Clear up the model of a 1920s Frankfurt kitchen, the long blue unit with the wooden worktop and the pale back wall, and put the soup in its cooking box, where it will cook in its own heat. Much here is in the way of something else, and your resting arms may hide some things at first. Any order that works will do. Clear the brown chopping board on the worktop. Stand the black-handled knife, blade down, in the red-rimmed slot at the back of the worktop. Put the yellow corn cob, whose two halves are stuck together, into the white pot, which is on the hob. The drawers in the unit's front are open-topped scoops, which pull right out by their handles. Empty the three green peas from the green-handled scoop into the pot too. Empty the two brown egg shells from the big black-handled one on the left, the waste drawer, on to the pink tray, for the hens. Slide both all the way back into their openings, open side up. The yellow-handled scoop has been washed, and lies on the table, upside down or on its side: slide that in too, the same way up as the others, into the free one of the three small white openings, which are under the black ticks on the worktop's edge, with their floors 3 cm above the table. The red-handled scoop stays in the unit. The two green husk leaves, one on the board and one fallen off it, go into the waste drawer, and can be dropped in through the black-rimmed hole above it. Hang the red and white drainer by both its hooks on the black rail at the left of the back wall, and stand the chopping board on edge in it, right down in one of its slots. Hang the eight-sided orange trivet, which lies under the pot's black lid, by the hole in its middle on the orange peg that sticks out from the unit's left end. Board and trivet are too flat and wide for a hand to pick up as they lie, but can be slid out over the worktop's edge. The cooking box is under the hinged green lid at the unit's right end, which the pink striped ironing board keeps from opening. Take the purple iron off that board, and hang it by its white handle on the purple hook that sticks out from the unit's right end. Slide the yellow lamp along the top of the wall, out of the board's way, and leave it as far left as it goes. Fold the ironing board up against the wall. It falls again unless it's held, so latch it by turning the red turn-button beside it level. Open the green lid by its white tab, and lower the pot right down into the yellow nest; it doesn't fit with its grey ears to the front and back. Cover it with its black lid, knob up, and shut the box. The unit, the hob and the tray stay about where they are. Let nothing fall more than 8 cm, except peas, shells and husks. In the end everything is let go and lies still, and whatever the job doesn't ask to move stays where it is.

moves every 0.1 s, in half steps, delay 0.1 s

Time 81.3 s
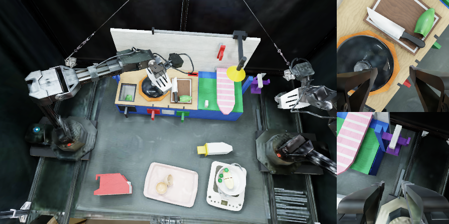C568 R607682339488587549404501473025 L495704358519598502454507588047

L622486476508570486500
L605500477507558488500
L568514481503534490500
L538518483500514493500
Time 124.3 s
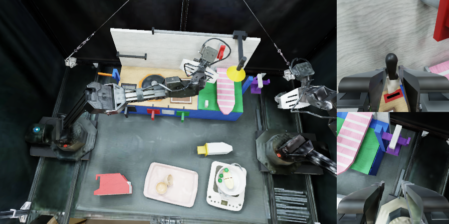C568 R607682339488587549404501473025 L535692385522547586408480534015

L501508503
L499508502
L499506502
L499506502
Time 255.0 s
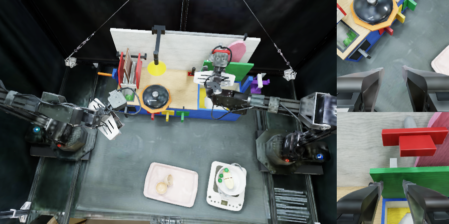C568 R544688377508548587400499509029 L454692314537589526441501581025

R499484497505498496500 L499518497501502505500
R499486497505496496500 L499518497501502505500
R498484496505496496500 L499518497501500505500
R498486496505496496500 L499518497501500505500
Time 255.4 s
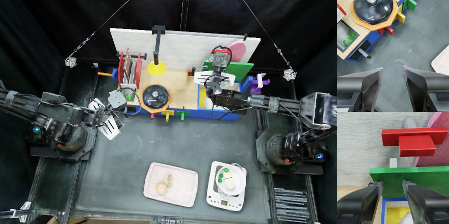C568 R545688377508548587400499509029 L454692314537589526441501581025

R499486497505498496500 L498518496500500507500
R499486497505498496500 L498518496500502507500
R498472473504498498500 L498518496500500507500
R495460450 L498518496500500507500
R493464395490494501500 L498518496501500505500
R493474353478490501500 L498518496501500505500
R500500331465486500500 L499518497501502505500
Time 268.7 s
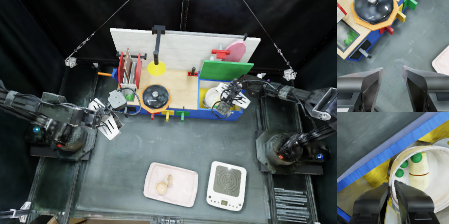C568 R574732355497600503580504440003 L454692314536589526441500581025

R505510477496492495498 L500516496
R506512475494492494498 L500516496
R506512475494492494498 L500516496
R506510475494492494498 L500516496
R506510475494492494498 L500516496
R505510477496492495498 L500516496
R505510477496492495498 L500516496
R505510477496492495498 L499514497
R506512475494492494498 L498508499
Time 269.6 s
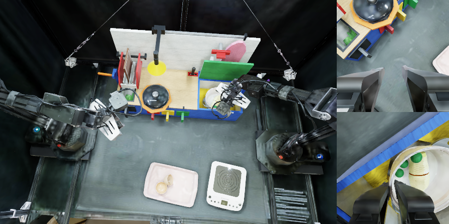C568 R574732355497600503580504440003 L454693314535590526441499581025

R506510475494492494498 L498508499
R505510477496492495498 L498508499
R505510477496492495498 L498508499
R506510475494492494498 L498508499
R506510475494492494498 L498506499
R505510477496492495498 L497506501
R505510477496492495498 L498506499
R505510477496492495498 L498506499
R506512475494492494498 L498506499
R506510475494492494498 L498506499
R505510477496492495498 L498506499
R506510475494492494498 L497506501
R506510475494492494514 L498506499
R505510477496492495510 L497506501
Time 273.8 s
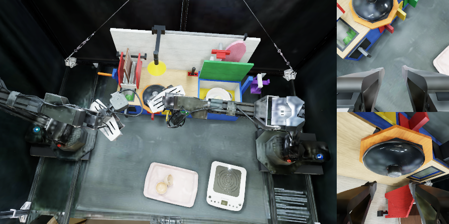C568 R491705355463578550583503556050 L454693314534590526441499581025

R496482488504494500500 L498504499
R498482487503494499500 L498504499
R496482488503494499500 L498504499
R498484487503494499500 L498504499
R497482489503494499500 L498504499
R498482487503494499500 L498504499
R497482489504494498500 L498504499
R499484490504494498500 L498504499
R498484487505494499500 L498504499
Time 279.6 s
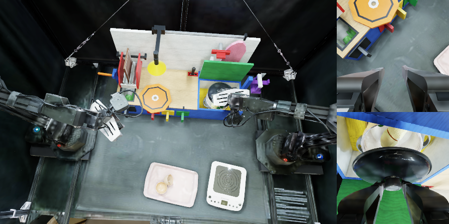C568 R563712364486579560598503520025 L454694314534590526442498581025

R506508494
R504506493500496496490
R503504495500496496490
R503504495500496496490
R503504495
R503504495
R503504495
R502504492500496496490
R502504492500496496490
R502504492500496496490
R501504494500496496490
R499512497499494497490
R496520500
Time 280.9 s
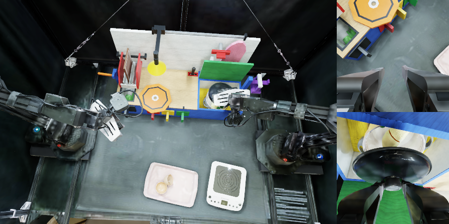C568 R564713364486579560598503520025 L454694314534590526442498581025

R498538499498496499490
R501552498
R502550497
R505546496499496495490
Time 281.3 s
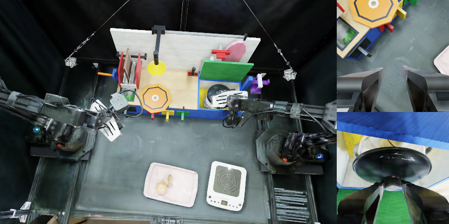C568 R563718364484579560598504520025 L454694314534590526442498581025

R505536496
R505532496
R506522494
R506514494
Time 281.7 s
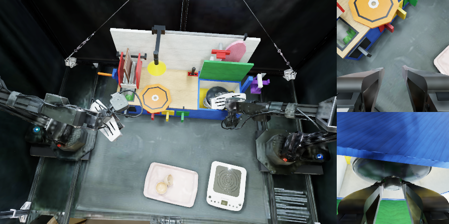C568 R563723364484579559598504521025 L454694314534590526442498581025

R506510494
R506510494
R506510494
R506512494
R506510494
R506510494
R506510494
R506510494
R506510494
R506510494
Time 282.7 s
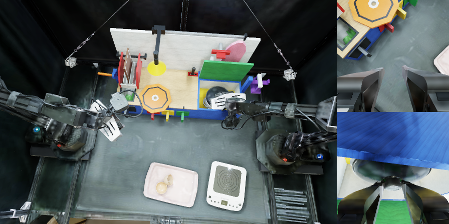C568 R563723365484579560598503522025 L454694314534590526442498581025

R506510494
R503508495
R503508495
R503508495
R502506497
R503506495
R503508495
R503508495
R503508495
R503506495
R503506495
R503506495498500499518
R503508495498500499518
R502508497498500499514
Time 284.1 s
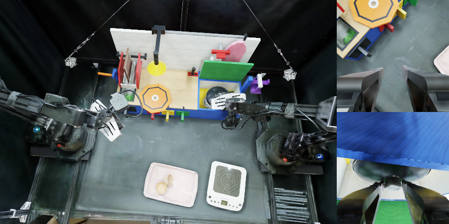C568 R563723364484579560597503522033 L454694314534590526442498581025

R502506497
R502506497
R504506498
R502506497
R502480489
R502454485
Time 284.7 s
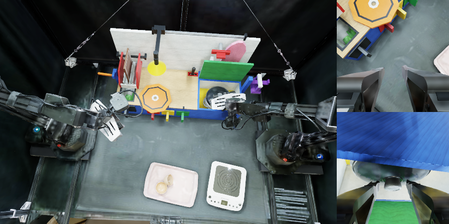C568 R563724364484579559597503522041 L454694314534590526442498581025

R496418479502498501500
R483388478504496505500
R487374478501500505500
R498372480497504505500
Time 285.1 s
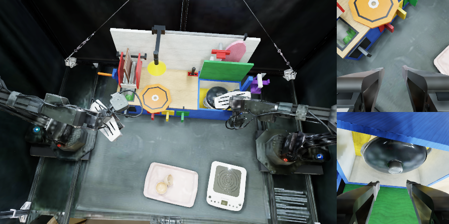C568 R565712361486580559598501521041 L454694314534590526442498581025

R543404495478524505486
R584436512458542507486
R602460517447550514480
R597470510443550524487
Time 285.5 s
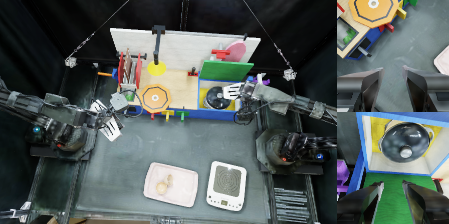C568 R575699360494589546600504505025 L454694314534590526442498581025

R568464497445540537484
R547450491451534545490
R528430496461526556490
R517416499470522564500
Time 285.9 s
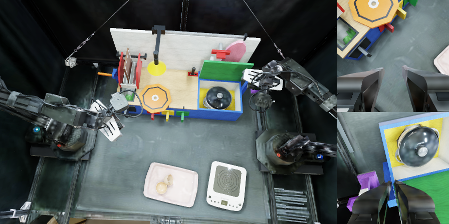C568 R588697360487597518596517478004 L454694314534590526442498581025

R510394515486516569500
R506378525499512572500
R504392575508508556500
R501412618510504541500
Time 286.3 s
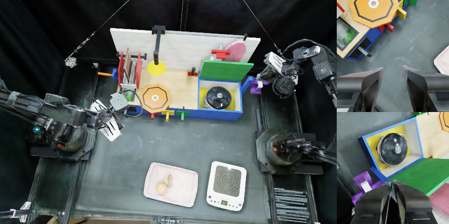C568 R592680362448585510577552463000 L454694314534590526442498581025

R482464613505500522500
R469504589503498511500
R463518550
R460518523
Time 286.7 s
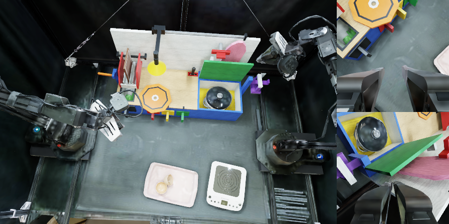C568 R591678379438577512569562462000 L454694314534590526442498581025

R470506507
R481500500
R489496498
R490496497
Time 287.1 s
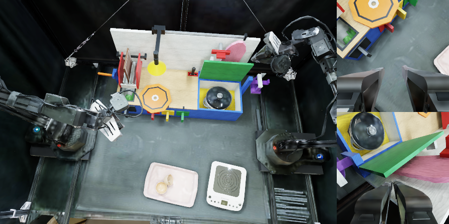C568 R588680382437577513569562463000 L454694314534590526442498581025

R490496497
R491494499
R489494498
R490494497
R490492497
R490492497
R490494497
R489494498
R492494498
R492494498
R492494498
R488502500
R482510503
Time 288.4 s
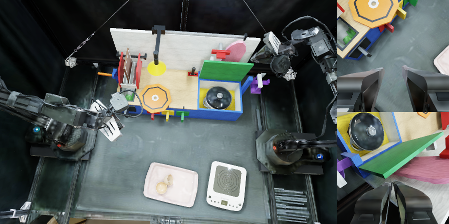C568 R587680381437577513569563464000 L454694314534590526442498581025

R476520504
R474524505501500498500
R476522504
R478520501
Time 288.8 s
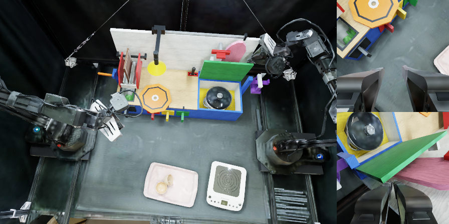C568 R584683383438577514569563464000 L454694314534590526442498581025

R486512501
R489504498
R489504472
R490502447
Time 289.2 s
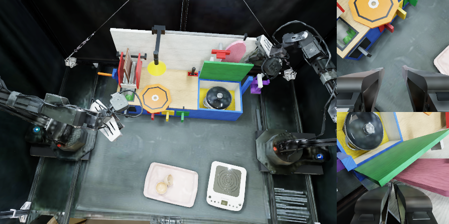C568 R583686383438577514570562464000 L454694314534590526442498581025

R483508417
R477516399
R475530396
R473542399
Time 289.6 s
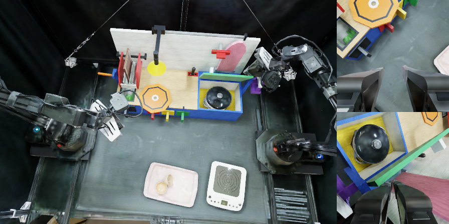C568 R581689369438577514570562464000 L454694314534590526442498581025

R473558409
R473570418
R474582431
R476586439
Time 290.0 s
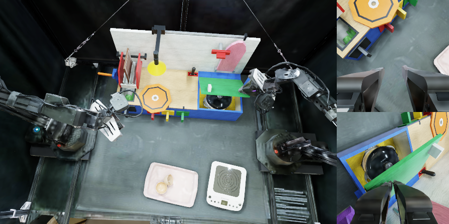C568 R577699354438577514570562465000 L454694314534590526442498581025

R479586454497502501500
R479578466
R486560480497500501500
R491546488
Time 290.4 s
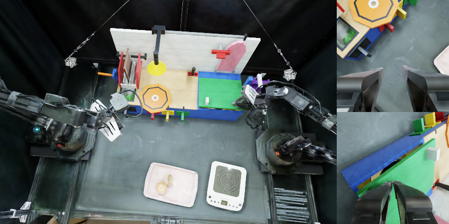C568 R574713346438577514570562464000 L454694314534590526442498581025

R495534492
R497528493
R498516496
R500516493
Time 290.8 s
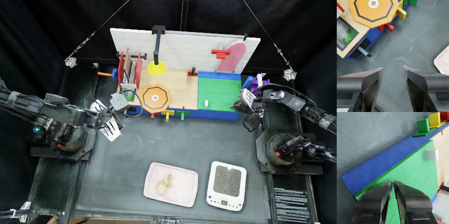C568 R573717345437576515569563464000 L454694314534590526442498581025

R500514493495498497500
R501514491495498497500
R501498494
R500480496
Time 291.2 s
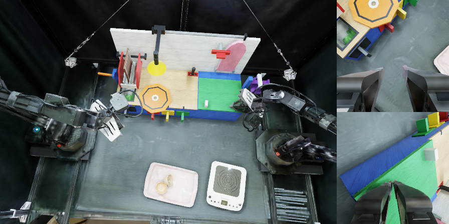C568 R573717345437576515568564464000 L454694314534590526442498581025

R499456497497500498500
R494432506
R493438508503500502500
R493452508
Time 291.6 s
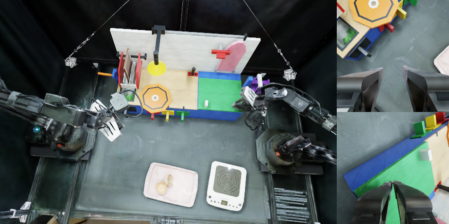C568 R574712344438578513569561462000 L454694314534590526442498581025

R493468508
R494480506
R494486506
R493488508
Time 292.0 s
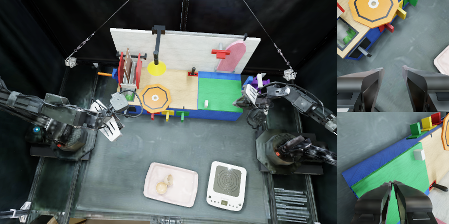C568 R574708344438578513570561463000 L454694314534590526442498581025

R493488508
R494488506
R494488506
R494488506
R493488508
R493488508
R493488508
R494490506
R496490507
R495492504
R495492504
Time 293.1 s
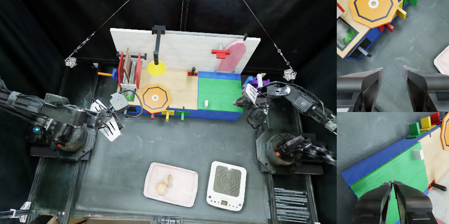C568 R573708345438578513570562464000 L454694314534590526442498581025

R495492504
R495492504
R497492505
R497494505
R496496502
hold
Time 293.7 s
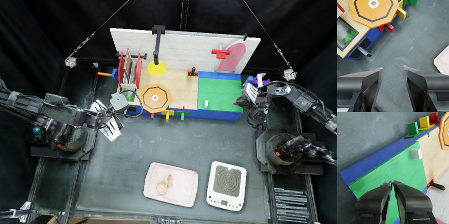C568 R573707345438577514569562464000 L454694314534590526442498581025

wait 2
R507484492506492494514 L506508506515504502500
R516468486509482489508 L512518512528510508500
R534456467521460473522 L519536519553520516500
R549454455528444461517 L525546525571528522500
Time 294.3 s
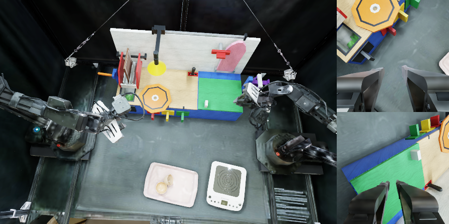C568 R575703344441580513574560471012 L456696316533588535445488582025

R557454445535434454529 L528550527580532523500
R561456446536432452520 L528548531583532522500
R561454446536432452516 L530546532584532523500
R564454448537432450507 L531546533584532523500
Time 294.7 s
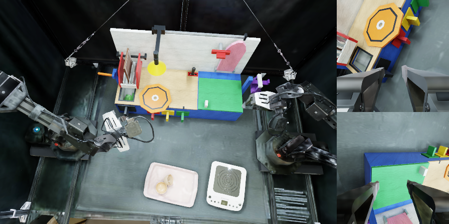C568 R584695335459591510591539513044 L461704321532568566464443574025

R559458454534436455500 L531544530584532523500
R553462460531442460500 L531544530584532520500
R539472475523458470500 L530542528581530521500
R527480483515470479500 L528538527579530520500
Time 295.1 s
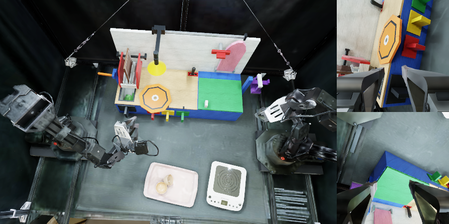C568 R593687327478596516585511551049 L467713327539533586486410541025

R515490495509486489500 L529532534568526518500
R509496501506494494500 L531528542559522515500
R503500502505496496500 L525514548535510507500
L516502547517502503500
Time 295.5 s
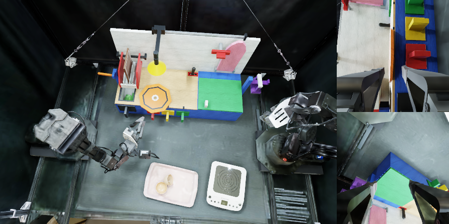C568 R595685326483597519581503559049 L474719332552504585501400504025

L505496531
L496494518
L494494510
L492494509
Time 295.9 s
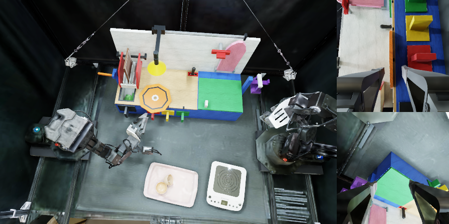C568 R595685326483596520580502559049 L476719336553500585502400499025

L492494509
L492494509
L492494509
L490494508
L492494509
L490494508
L490494508
L493494508
L493494508
L497494512
L504492516
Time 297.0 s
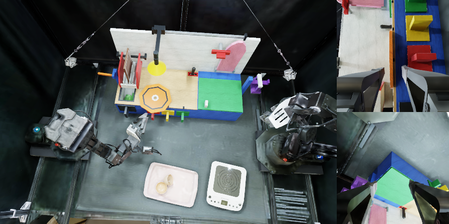C568 R595685326483596521580501559049 L476719336553500585502400499025

L510492522499496497500
L515492525
L518492528
L520494533
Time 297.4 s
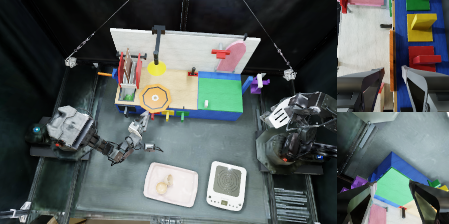C568 R595685326483596521580501560049 L478719339552500585502400499025

L518494532
L515494530
L507494519499498497474
L504496509499498497474
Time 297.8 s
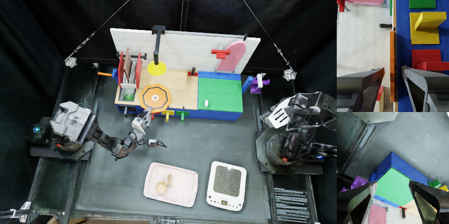C568 R595685326483596521580501560049 L481719344552500585502400500025

L502496504499500497487
L501498503499500497494
L501498503499498497494
L499498502499498497494
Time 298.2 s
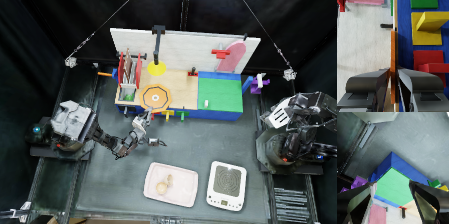C568 R595685326483596521580501560049 L481718345552500585501400499006

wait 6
L499492478
L497486456
L497478423
L499472406
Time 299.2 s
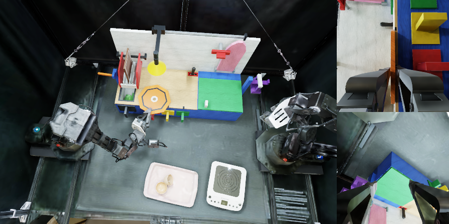C568 R595685326483596521580501560049 L480718341550500587501400500006

L492450420487490478494
L483434443476476462494
L473424479466462449494
L467426501458456442494
